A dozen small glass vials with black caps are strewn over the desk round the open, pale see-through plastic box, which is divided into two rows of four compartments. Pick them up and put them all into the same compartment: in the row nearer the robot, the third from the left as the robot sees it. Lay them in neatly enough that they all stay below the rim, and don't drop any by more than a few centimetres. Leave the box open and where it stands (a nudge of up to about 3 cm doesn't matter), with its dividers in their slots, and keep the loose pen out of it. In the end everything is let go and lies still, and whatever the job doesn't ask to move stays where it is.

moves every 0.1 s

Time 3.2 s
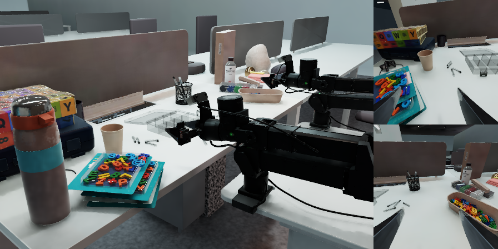C521 R589576591433506574574500567088 L493584464418515556558510581088

R491495495497499496500 L502493508499500499500
R482489490494498493500 L504485515498500497500
R474486486493498493500 L505479521498500497500
R471491485493499493500 L505480524498499496500
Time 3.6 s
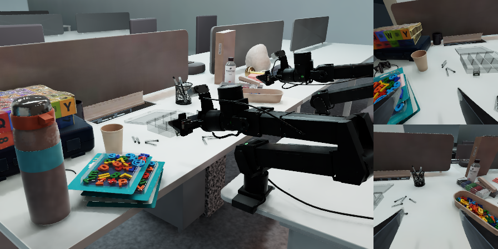C521 R581573586431518570571497571088 L495580471421522558561511579088

R472495485493499494500 L505485524497498496500
R471493485493499494500 L504486523496498494500
R469495484492499493500 L504487524495499493500
R473498486492499493500 L505491521495499492500
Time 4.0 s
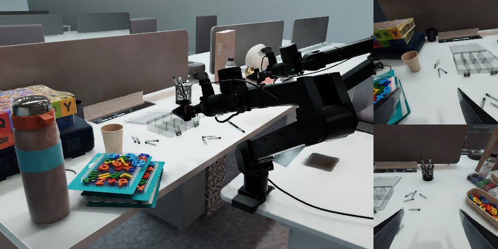C521 R569572580431532565567496574088 L498576481424533557563512577088

R474499485490497491500 L506494520493500490500
R472500484488496489500 L506494522490501487500
R471501482486493487500 L507495522488502485500
R475504482485492486500 L508499520488504483500
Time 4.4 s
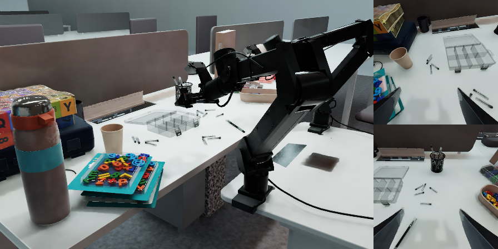C521 R558572574433551555562497578088 L500573490433551553567511574088

R479504484485491486500 L508501516487504483500
R482505486485491486500 L508501515487505482500
R485505487485491487500 L507501512488505483500
R487504487485491487500 L507501510488505483500
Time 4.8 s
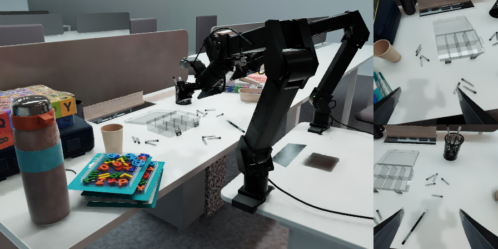C521 R550573570439570537553502585088 L502573497449572548574507567088

R490503488486490488500 L507502509489505485500
R492503489487490489500 L506502507490504486500
R496503492491493493500 L504502503493503491500
R497502493492494494500 L504501502495502493500
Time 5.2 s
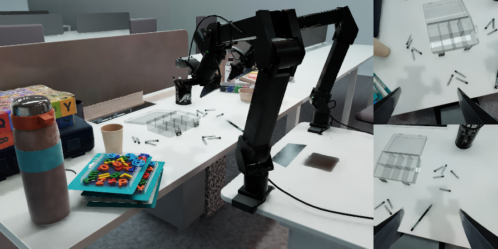C521 R547574567445581521547509588088 L504573500463583542577503563088

R496501493492494494500 L503500503495502494500
R495501493492494495500 L503499504496502494500
R496502493493494495500 L503500504497502496500
R495502493493494495500 L503501504497502497500
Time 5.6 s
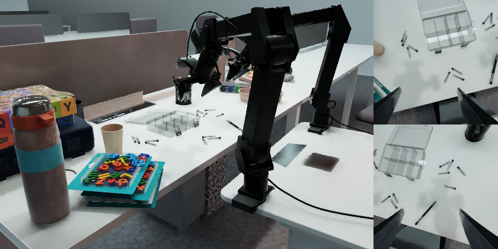C521 R545574566449586511542514590088 L505573502470587539579500561088

R495502493494494496500 L502501505497501497500
R498502494496496497500 L502500502
R500500496498498499500
R501498497
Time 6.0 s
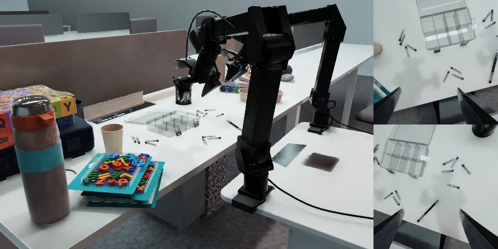C521 R544575565452587506540516590088 L505574503472588537579500561088

R501498498
R501498498
R501498498
R500498498
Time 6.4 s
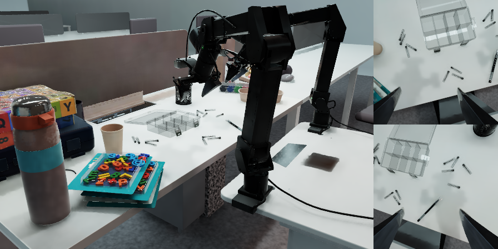C521 R544575565452588505539516591088 L505574503472588537579500561088

R500498499
hold
hold
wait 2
R494506489500499499483 L490507501500500500483
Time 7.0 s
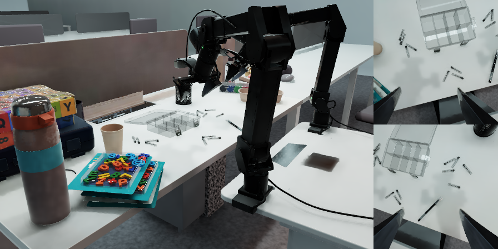C521 R544575564452587505538516591084 L505574503472588537579500561085

R489512479500498499483 L481513502500499500483
R484519473501498498474 L474521503499498499474
R484522475502498498483 L474524504499499499482
R484524475502498498491 L474524503499499499490
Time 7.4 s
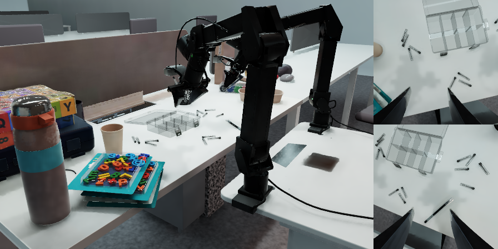C521 R539581553454589502533515593056 L496581504472589535577499563056

R484524476502497498482 L475523503499499499482
R483524475503497498483 L476522503499498499483
R484524475503496497490 L477522503499498499490
R484524475503494497482 L477522503498497498482
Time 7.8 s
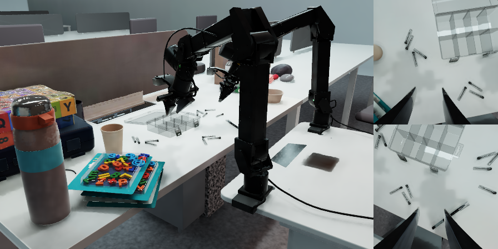C521 R533590543458591501527512596035 L488589505473591532575499566036

R483523475504493497483 L477523502498496497483
R487516482504494498491 L483516502499497498490
R488515483504492497500 L484514502499496498500
R487517483504490496500 L483515503498495498500
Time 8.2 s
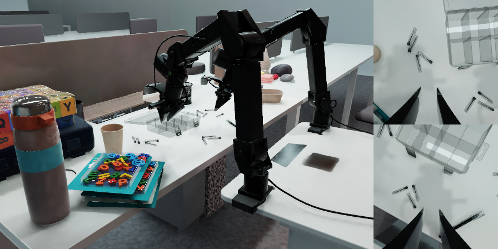C521 R528596535461592500517508598022 L481596505475592529571498570023

R489520481505488494500 L482517501497493497500
R492519483505487494500 L484516500496492497500
R493515486504487494500 L485514500496492497500
R494514488504487494500 L488514498496492497500
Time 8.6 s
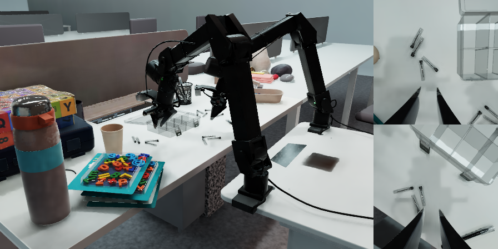C521 R524602528467594498501502600022 L475601507476594523565498576023

R496513489503488494500 L489512497496493497500
R498512490502489495500 L490510497496494498500
R500509494501493496500 L494507497497496499500
R500508495501495497500 L495506496498496499500
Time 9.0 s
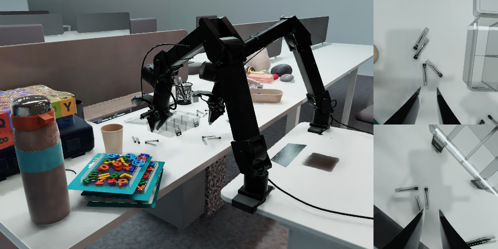C521 R522605525472596496490501599022 L473604507478596519560498580023

R499507495501495497500 L494506497498497499500
R499508494501495497500 L493507497498497499500
R500508495501496498500 L495508497498497499500
R500508495501498498500 L495507497498498500500
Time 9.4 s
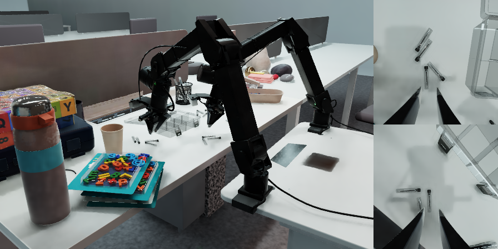C521 R521607523474597496485500599022 L471606507478596517558498582023

R499508494501498498500 L494508498
R500507496 L495506498
R502505499 L496503498
R502503500 L497501498
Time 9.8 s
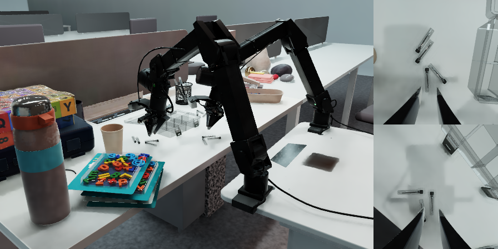C521 R521608522475597496483500599022 L470608507478596516557499582023

R502503501 L498501498
R502503501 L498501498
R501503501 L498501498
R501502501 L498501498
L499501499
hold
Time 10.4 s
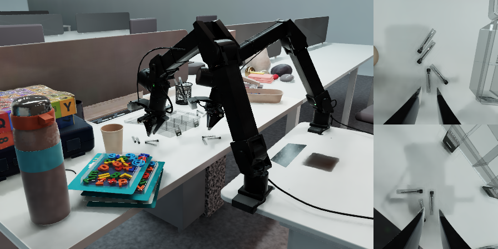C521 R521609522476597496483500599022 L470608506478596516557500582023

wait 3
R500506500
R500513499
R500517499
R499516498500500502500
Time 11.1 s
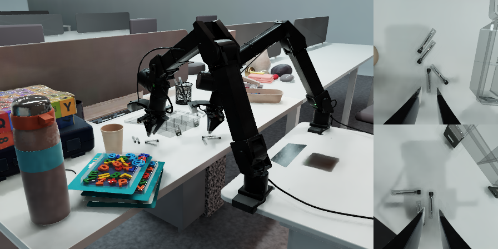C521 R522613522476597496483500599022 L470608506478596516557500582023

R498513498
R497511498
R497508499
R499507500
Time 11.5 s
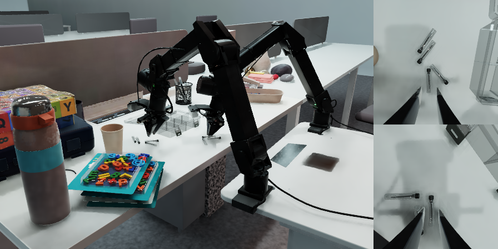C521 R521617522475597496483499599022 L470608506478596516557500582023

R499504500500500500492
R499502500500500500492
R499500500500500500495
hold
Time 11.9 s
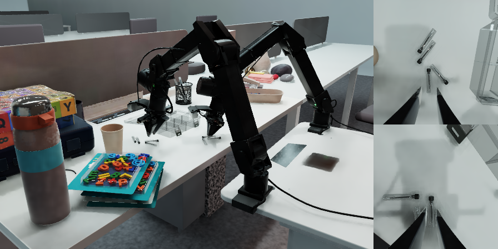C521 R521617522475597496483499599015 L470608506478596516557500582023

hold
hold
R500501500500500500492
R500500500500500500492
hold
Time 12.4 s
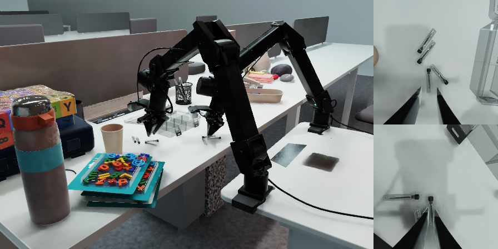C521 R521617522475597496483499599008 L470608506478596516557500582023

hold
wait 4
R500487500
R499474500499501500500
R489466511498505501500
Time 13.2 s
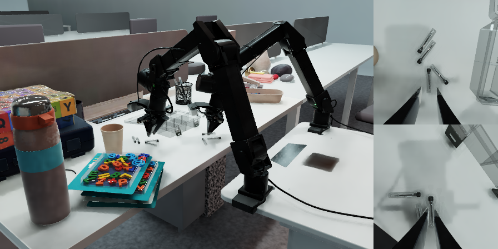C521 R520613522475597496483499599008 L470608506478596516557500582023

R480464521497508501500
R476475528495513500500
R477488527494515498500
R481496521492517497500
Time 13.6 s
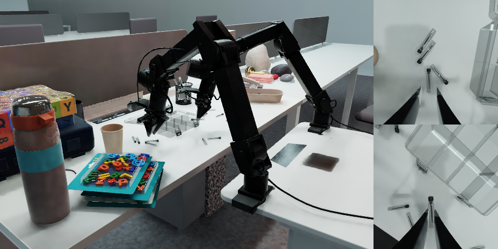C521 R510604533473596496499504600008 L470608506478596516557500582023

R482496518492518497500
R484496515491519498500
R486498514491520498500
R488499512491521498500
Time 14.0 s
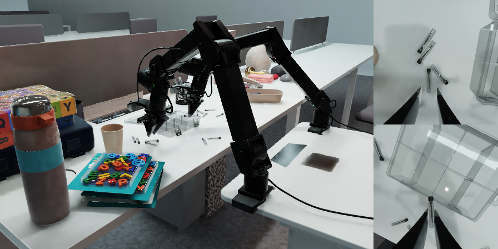C521 R504603539474596494523512597008 L470608506478596516557500582023

R489499510491521498500
R491499508491521498500
R493499507491520498500
R496499503494513499500
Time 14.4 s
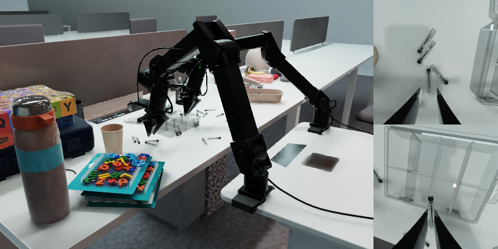C521 R501603543474596492545519587008 L470608506478596516557500582023

R496499502495510499500
R495499502495510499500
R495500504495510499500
R496501505495509499500
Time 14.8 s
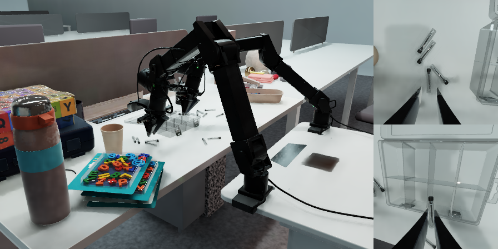C521 R499604544474596491555523580008 L470608506478596516557500582023

R496501504496508500500
R496501503496507500500
R496500501497504500500
R498499500
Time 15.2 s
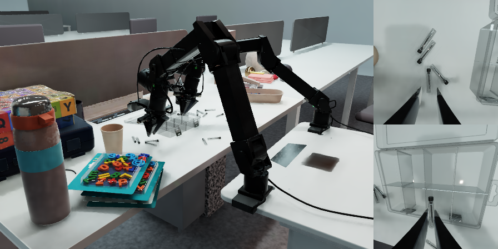C521 R497604546474596490560524576008 L470608506478596516557500582023

hold
R500498498
R499498498
R500498499
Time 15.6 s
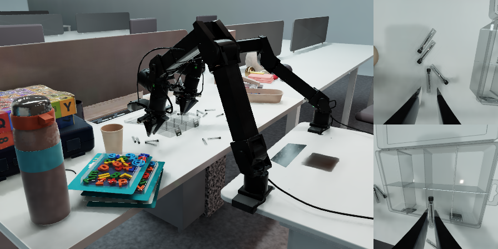C521 R497604546474596489560525576008 L470608506478596516557500582023

R500499499
hold
hold
hold
R500507500 L499506499500499499500
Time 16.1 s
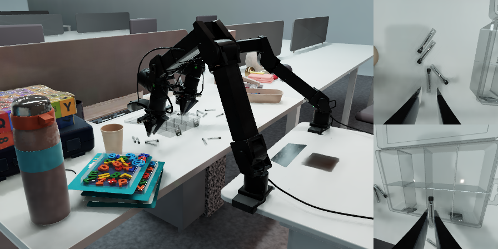C521 R497605545474596489561525575008 L470608506478596516557500582023

R499514500 L498513499
R499516500 L498516499500498499500
R496513501 L497515499
R497510501 L498512500
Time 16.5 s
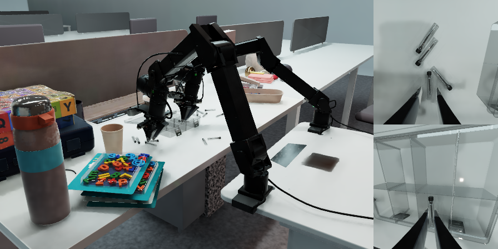C521 R498612545476596489561524575008 L469614505479597514556500583023

R496507501 L498511501
R497504500 L499508501
R497501500 L499505501
R498500500500501502506 L500502501501499500491
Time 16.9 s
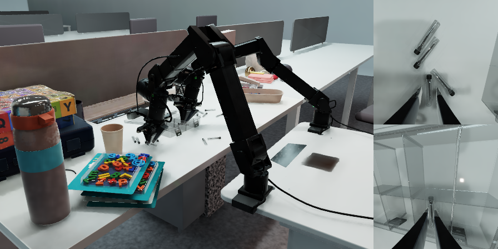C521 R498615545475596489561525575009 L469616506478597515556500583021

R498498500500501501506 L500501501501499500491
R497495500 L500501500501499500495
R498495500
hold
